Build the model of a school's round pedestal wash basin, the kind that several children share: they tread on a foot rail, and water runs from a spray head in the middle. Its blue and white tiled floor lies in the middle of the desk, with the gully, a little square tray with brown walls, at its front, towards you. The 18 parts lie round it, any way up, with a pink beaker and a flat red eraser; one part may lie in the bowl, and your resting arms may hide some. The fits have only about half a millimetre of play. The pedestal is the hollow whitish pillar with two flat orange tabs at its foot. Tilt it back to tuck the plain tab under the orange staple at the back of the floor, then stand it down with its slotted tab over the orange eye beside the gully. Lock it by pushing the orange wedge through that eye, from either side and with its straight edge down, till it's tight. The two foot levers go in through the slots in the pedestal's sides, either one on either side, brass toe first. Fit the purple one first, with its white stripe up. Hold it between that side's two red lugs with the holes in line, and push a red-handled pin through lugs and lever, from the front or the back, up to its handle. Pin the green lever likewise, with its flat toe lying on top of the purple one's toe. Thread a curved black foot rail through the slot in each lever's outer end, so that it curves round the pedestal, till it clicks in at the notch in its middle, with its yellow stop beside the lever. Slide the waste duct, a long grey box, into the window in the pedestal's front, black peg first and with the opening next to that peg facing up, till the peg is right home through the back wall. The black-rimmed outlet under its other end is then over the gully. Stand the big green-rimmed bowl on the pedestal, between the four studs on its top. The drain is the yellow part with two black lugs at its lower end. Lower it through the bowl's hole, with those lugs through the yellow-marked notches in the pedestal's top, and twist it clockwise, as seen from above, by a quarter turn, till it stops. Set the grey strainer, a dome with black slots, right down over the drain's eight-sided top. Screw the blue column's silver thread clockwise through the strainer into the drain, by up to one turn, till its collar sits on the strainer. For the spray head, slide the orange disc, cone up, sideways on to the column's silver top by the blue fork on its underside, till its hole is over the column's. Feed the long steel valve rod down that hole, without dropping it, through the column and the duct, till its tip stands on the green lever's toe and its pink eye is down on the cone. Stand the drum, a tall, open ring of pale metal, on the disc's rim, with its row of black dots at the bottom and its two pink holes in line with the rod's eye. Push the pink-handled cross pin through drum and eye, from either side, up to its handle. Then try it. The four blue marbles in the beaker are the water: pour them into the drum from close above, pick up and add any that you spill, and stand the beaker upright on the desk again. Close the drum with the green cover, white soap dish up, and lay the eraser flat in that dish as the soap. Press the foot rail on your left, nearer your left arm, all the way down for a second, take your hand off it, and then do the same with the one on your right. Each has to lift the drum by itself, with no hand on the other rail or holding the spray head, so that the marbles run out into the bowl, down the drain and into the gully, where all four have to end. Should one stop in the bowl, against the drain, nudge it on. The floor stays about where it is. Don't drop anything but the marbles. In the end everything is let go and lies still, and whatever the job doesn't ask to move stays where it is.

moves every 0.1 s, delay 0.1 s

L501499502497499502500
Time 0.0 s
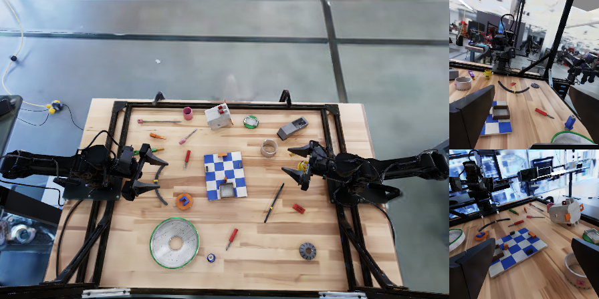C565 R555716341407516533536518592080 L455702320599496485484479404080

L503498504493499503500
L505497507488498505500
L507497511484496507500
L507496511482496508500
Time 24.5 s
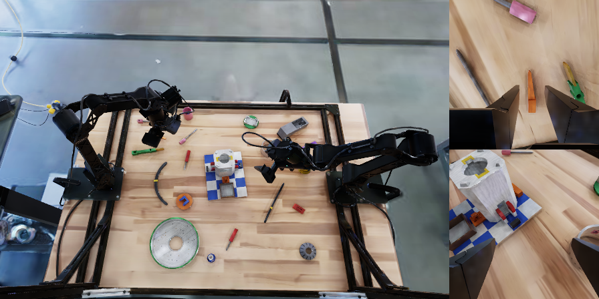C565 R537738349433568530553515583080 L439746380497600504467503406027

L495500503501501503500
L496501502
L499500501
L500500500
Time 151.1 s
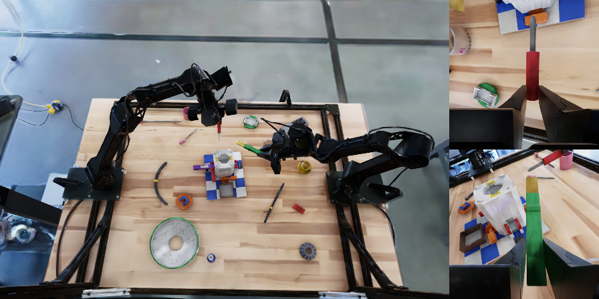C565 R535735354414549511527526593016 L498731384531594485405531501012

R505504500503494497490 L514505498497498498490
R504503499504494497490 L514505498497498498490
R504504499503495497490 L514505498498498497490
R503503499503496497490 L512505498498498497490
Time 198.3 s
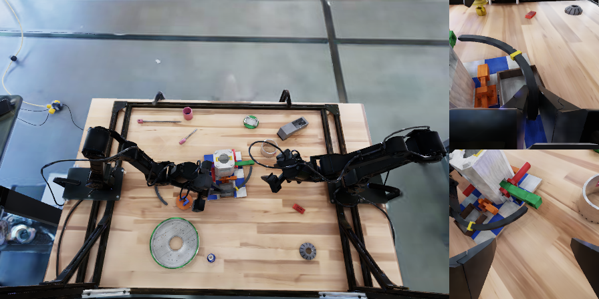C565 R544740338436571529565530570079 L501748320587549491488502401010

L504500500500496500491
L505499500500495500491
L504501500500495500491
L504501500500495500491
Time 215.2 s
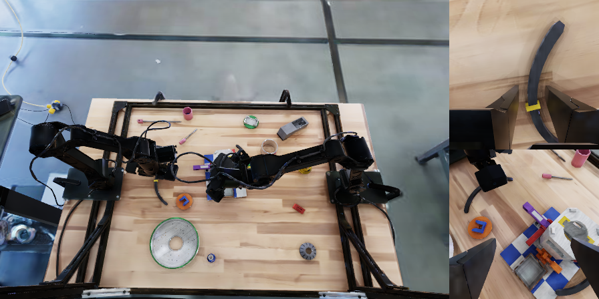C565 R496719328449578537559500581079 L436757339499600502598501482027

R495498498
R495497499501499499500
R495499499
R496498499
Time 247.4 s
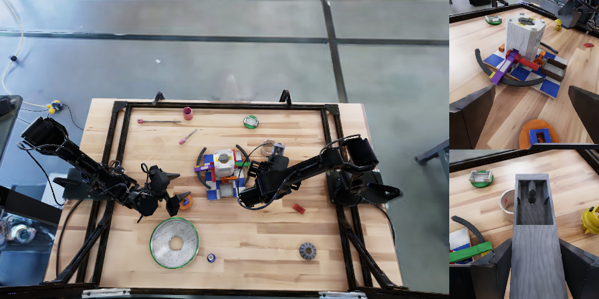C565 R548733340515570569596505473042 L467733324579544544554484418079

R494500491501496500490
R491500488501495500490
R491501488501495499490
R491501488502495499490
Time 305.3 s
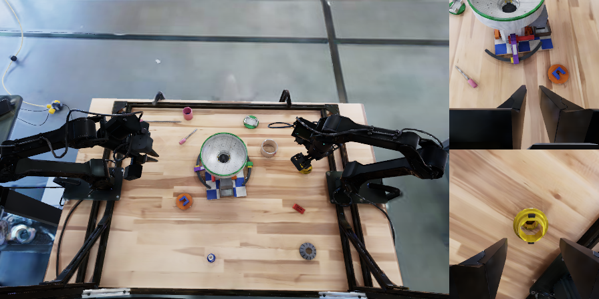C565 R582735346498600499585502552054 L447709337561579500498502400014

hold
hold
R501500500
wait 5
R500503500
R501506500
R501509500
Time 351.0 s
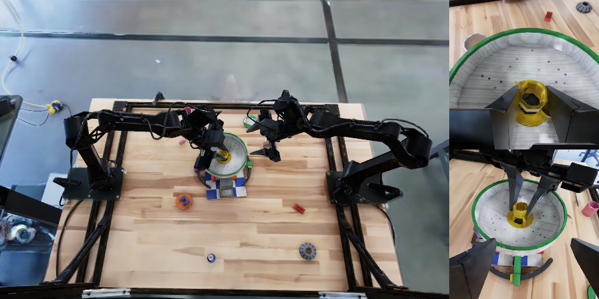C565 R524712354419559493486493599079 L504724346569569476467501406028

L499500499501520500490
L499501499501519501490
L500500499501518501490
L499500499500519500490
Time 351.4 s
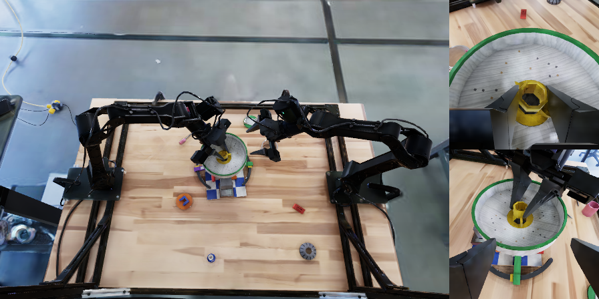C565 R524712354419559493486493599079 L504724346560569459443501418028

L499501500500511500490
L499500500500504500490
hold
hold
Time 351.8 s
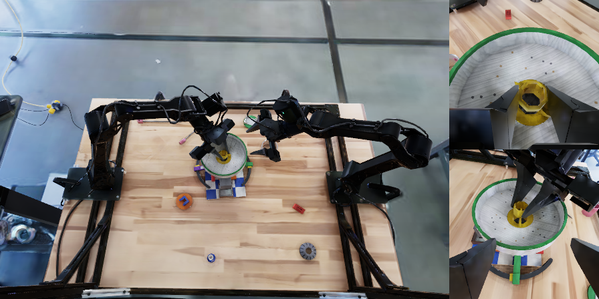C565 R524712354419559493486493599079 L503724346555569453435501424028

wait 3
R503501497501500500500 L500501500500500501514
R507502494502499499500 L500501500500500500509
R510504490502499498500 L500501500500500500508
R510504489501499497500
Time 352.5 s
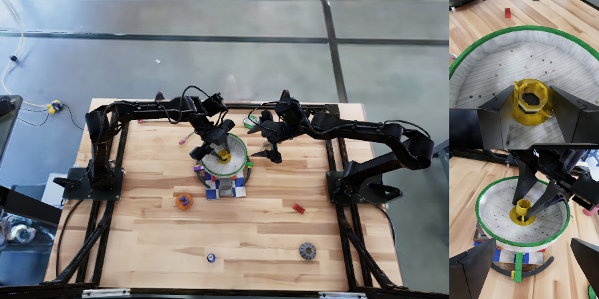C565 R526712352420560493485491598079 L503725346555569453435501424037

R510505489501499497500
R510505490501499497500
R506504493
R506504492500499498500 L499498501
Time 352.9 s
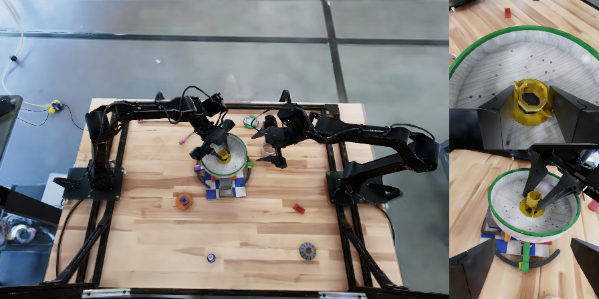C565 R529714348422563493483491598079 L503724346555569453435500424037

R507504490500499498500 L498497502
R508505489501499497500 L497496502
R509506488501499497500 L497496502
R509506488501499497500 L497496503
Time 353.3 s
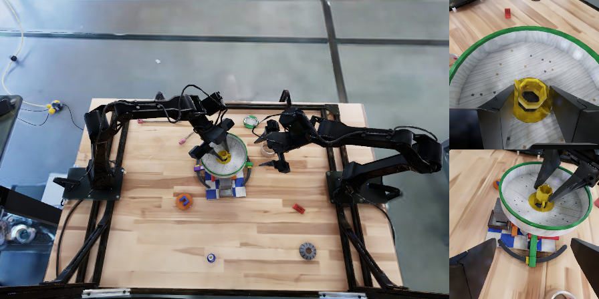C565 R532716344425565492481490598079 L502723346555569453435500424037

R507504491 L498497502
R506505491500500498500 L497495502500499500500
R507506490500500497500 L494494503500498500500
R507506488500499497500 L493492504
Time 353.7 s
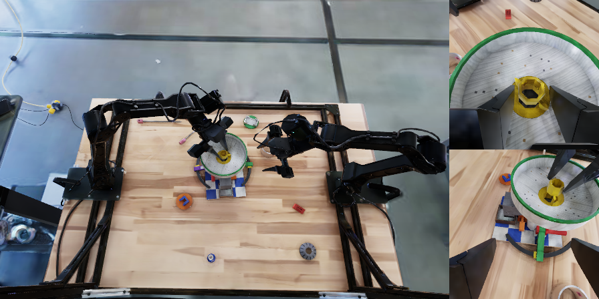C565 R534717339427568492480490597079 L501721347556569454435501424037

R508505488500499497500 L492493503500498500500
R508506488500499497500 L493493503
R507506488500499497500 L493493503499498500500
R508506489500499497500 L493494501499496499500
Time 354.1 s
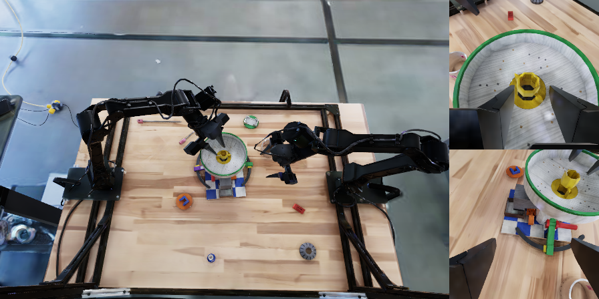C565 R537720334430571491478491597079 L498718349557569455437501422037

R508506488500499497500 L492495498499494499500
R508506488500499497500 L493496497499493499500
R507506488500499497500 L493497498500493499500
R508507488500499496500 L493497497500494500500
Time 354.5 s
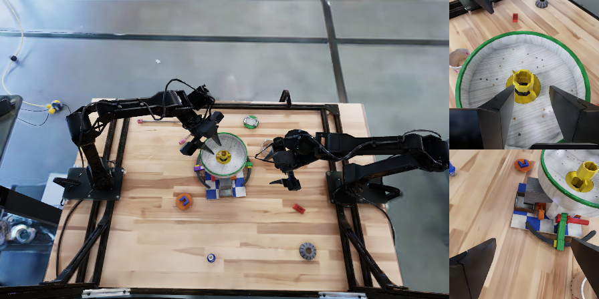C565 R540722330433573489476492597079 L495716348562567460444501417037

R508506488499499497500 L493497497499494500500
R505504494 L496498498499496500500
R504504494500500498500 L496499497499496499500
R506505490500500497500 L494498497499495499500
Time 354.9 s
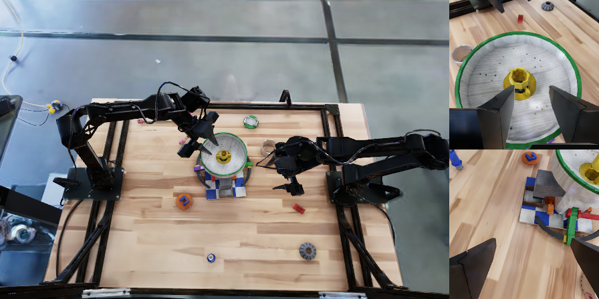C565 R542723326435575488475494597079 L493715347565567463450501414037

R508506488500499497500 L493498497499493499500
R508506488500499497500 L493498498499493499500
R508505488500499497500 L493498497499494499500
R508506488501499497500 L493498497499494499500
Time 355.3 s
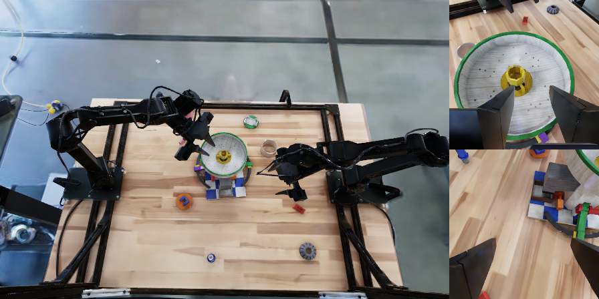C565 R545726321439578487473494596079 L491714346569565468458501409037

R505504493 L496499498500496499500
R506504493500500498500 L496499499500495499540
R507504491500500497500 L494500499499494499540
R509506488500499496500 L493500499498493499531
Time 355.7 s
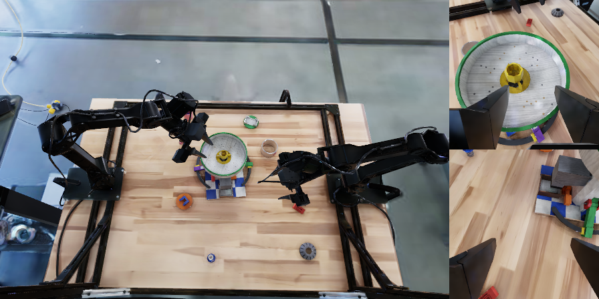C565 R548727317441580487472495596079 L489713346572564473464501407069

R509505489500499497500 L494499499499494499511
R509506489500499497500 L494498498499494499500
R508506489501499497500 L493499499499493499500
R505504493 L496500499499496499500
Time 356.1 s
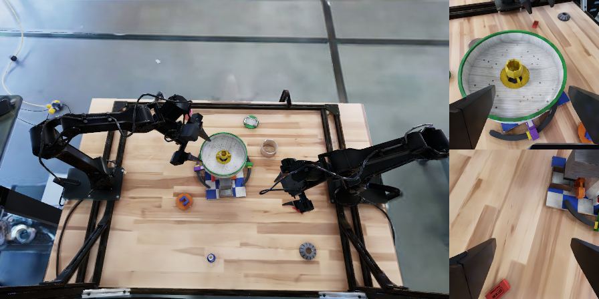C565 R551729313445582487471496596079 L486712345575562479473500404079

R505503493 L496500501499496499500
R507504491500500498500 L495500500499495499500
R509505489500499497500 L494500500499494499500
R509504489501499497500 L494501500499494500500
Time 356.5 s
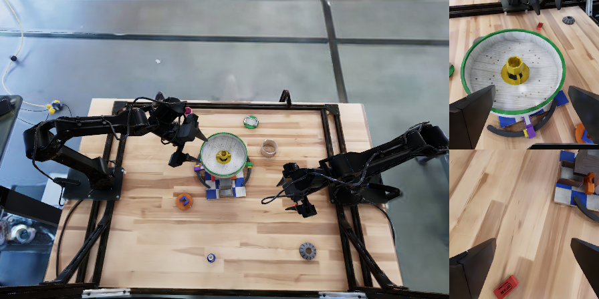C565 R553731309447584487470496595079 L484712345577561483479499402079

R509506489501499497500 L494500501499494499500
R509506488501499497500 L495501501499494499500
R506504493 L497501500499496500500
R506503493500500498500 L497501500500497500500
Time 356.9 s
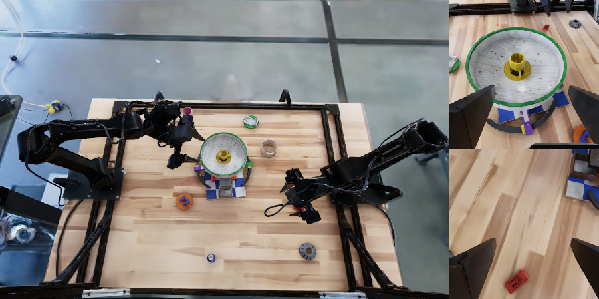C565 R556732305450586487468496595079 L483712346579560488486498401079

R507504492500500498500 L496501501499496499500
R509505489501499497500 L495501501499496499500
R509505489501499497500 L496501501499496499500
R509504489501499497500 L496501501499496499500
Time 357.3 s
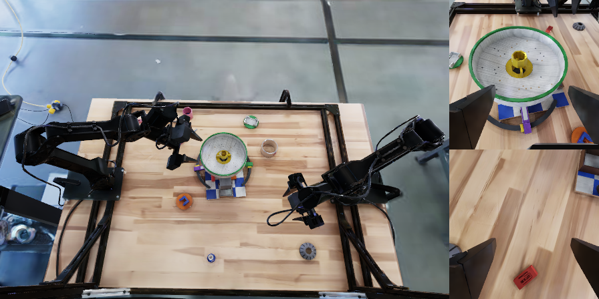C565 R559734301453587487467496594079 L481712346580559491491498400079

R509504488501499498500 L496502501499495500500
R505502493 L498501501499497500500
R505503493500499498500 L498501500499498500500
R507504491 L497501501499497499500
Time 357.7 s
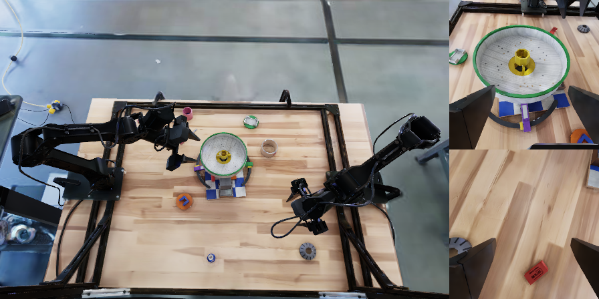C565 R562735298455588487466496594079 L480712346581558494495497400079

R509504488501498498500 L497501501499497499500
R509504489501499497500 L497501501499497500500
R509504489501499497500 L497501501499497500500
R509504488 L497501501499497499500
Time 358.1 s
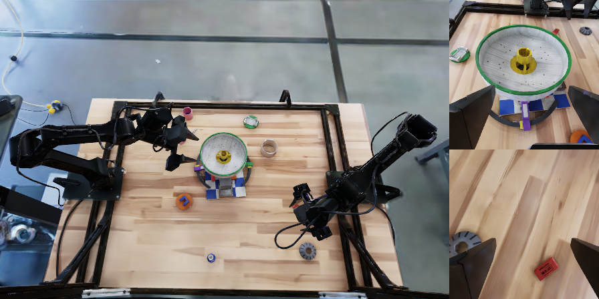C565 R565736293459590487464497593079 L479713347582558497499495400079

R509504488501499498500 L498502500
R509504488501499498500
R509504489500499497500
R508504489500499497500
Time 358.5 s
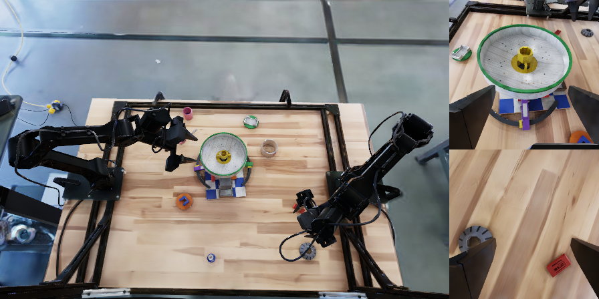C565 R569738288461591487462497593079 L479713347582557498500495400079

R508504489501499498500
R507503490501499498500
R507503490
R507504490500499498500
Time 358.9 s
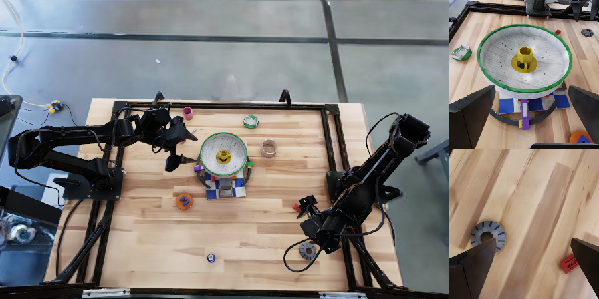C565 R571739284464593488461497592079 L478713347582557498501495400079

R509505489500499497500
R508504489500499497500
R506503492
R505504493501500498500
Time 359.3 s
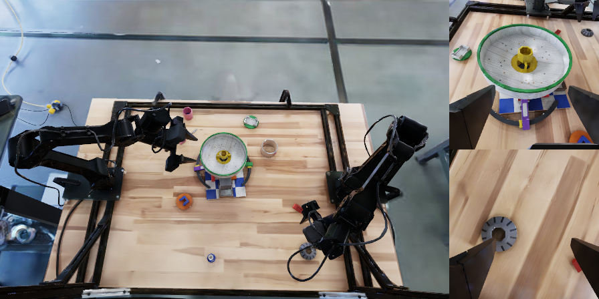C565 R574741280467594487459498591079 L478713347582557498501495400079

R505504493500500498500
R506503492500499498500
R505503493500499498500
R504503494
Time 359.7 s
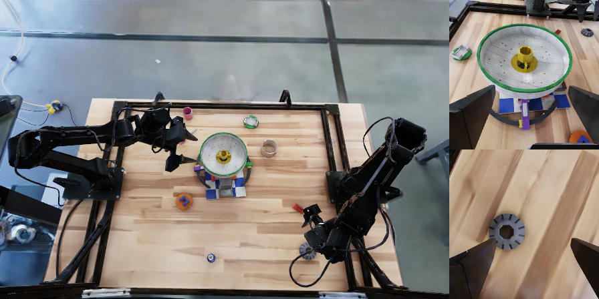C565 R576742277470594487458499591079 L478713347582557498501495400079

R504503495500500498500
R504503495
R503503495500500498500
R503503496
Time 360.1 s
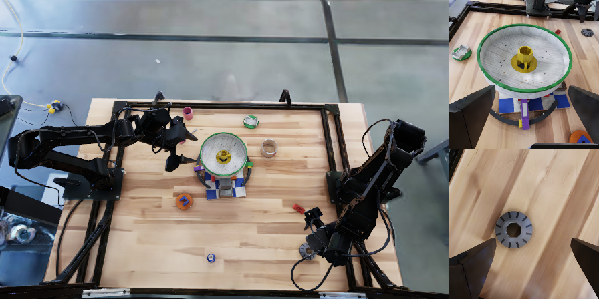C565 R577743275472595487458500591079 L478713347582557498501495400079

R503502496501500498500
R502501496
R502501496
R503502497
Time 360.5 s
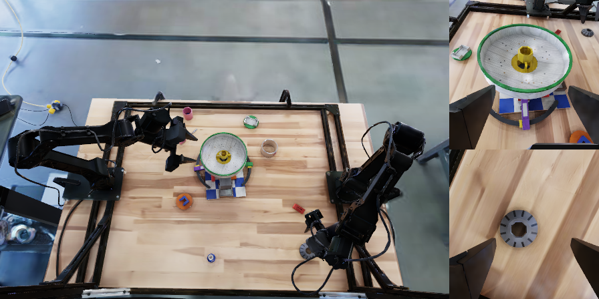C565 R578744274473596488458500591079 L478713347582557498501495400079

R503503497500499499500
R503503497
R503502496500500498500
R503502497
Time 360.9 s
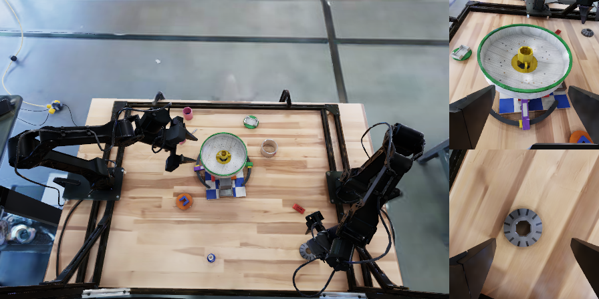C565 R579745272474596487457500590079 L478713347582557498501495400079

R502502496
R503503497500500498500
R502502497
R501501498
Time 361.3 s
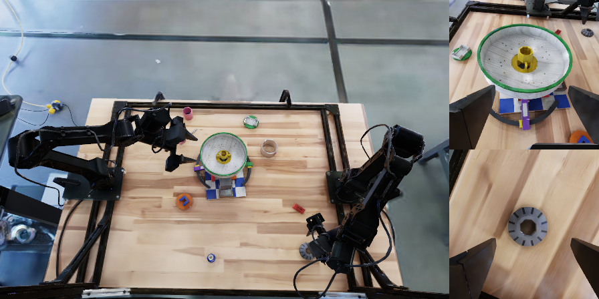C565 R580745271477596487458502591079 L478713347582557498501495400079

hold
hold
hold
R499503499
R498506498
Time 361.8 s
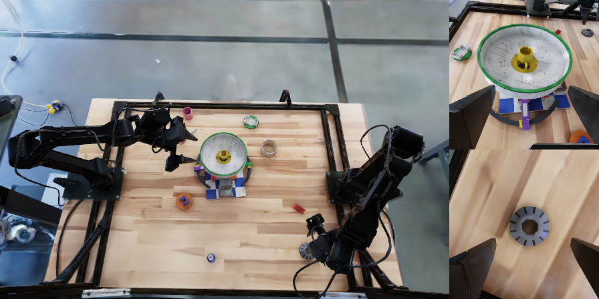C565 R580746270477596487458502591079 L478713347582557498501495400079

R497509497
R498509498
R498508498
R499507499
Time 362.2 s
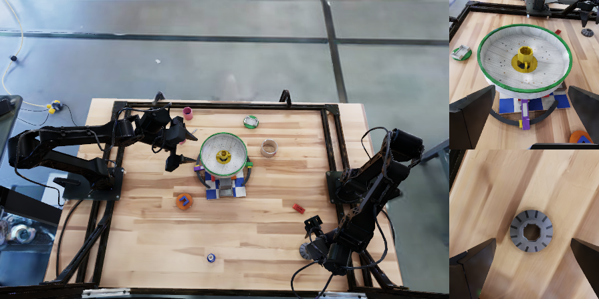C565 R579749269476596487458502591079 L478713347582557498501495400079

R499506499
R499507500
R499506500
R498506500
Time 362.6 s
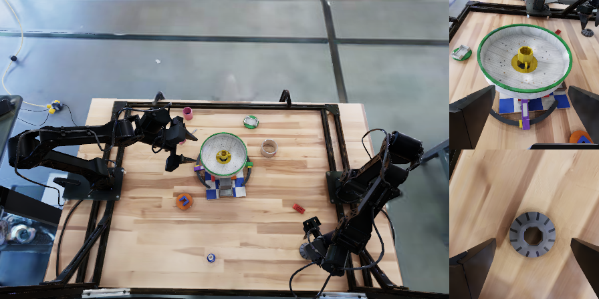C565 R578751269476596487458502591079 L478713347582557498501495400079

R499504500
R500503500
R500504500
R500505500
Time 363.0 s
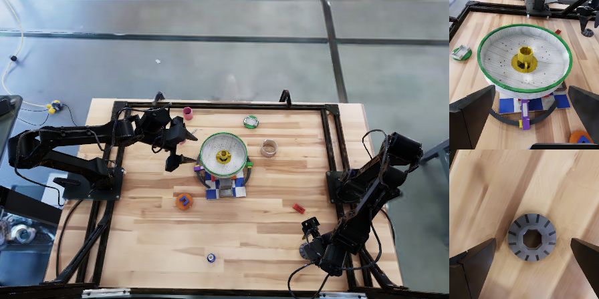C565 R578753269476596487458502591079 L478713347582557498501495400079

R499506500
R499505499
R499505500
R500505500
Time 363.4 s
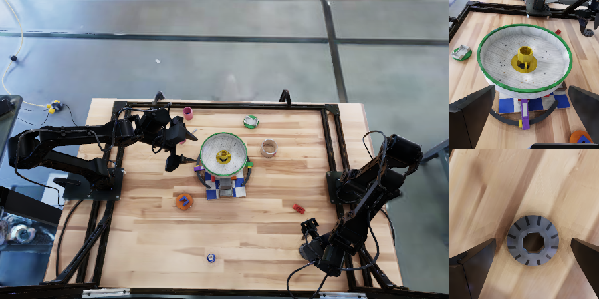C565 R577754269476596487458502591079 L478713347582557498501495400079

R500505500
R499505500
R499504500
R500502500500499500460
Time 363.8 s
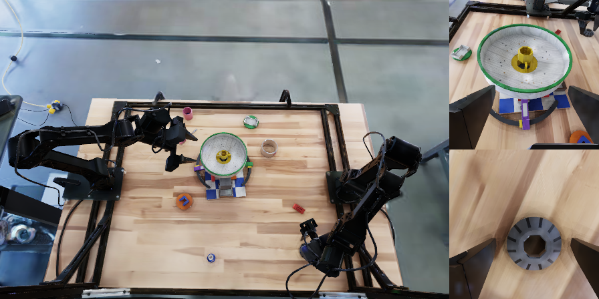C565 R577756268476596487458502591079 L478713347582557498501495400079

R501501500500499500460
R500501501500499500460
R500501500500500500460
R501501501501500500460
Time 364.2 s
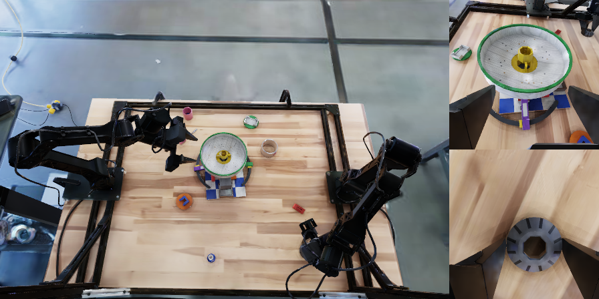C565 R577756268476596487457502590058 L478713347582557498501495400079

R501501501501500500460
hold
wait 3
R500495500
R500490500
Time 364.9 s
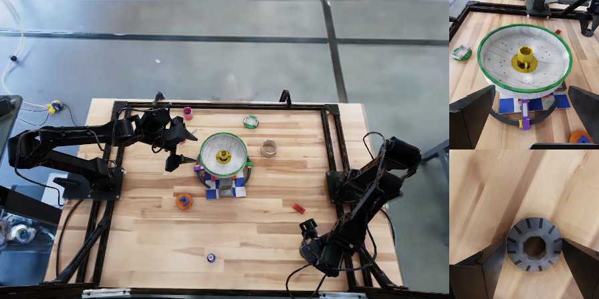C565 R577756269476596487457501590058 L478713347582557498501495400079

R498479502
R497471506
R495477508
R494488511
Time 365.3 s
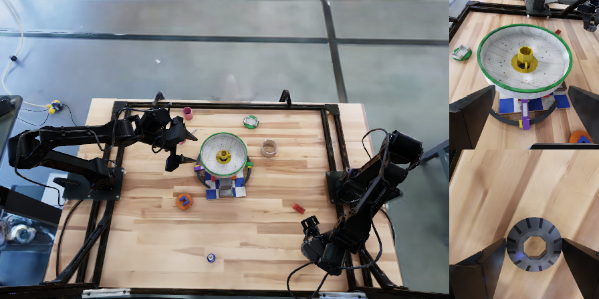C565 R576747271477597488458501591058 L478713347582557498501495400079

R492492510499501500490
R493492511
R496495507
R496495507500501500490
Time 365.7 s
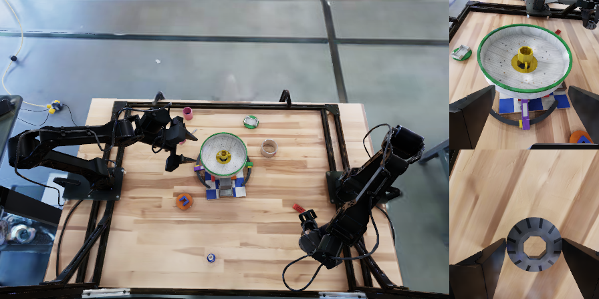C565 R574745275477596488459502591058 L478713347582557498501495400079

R494495509
R492493510
R492493511500501500490
R492492510
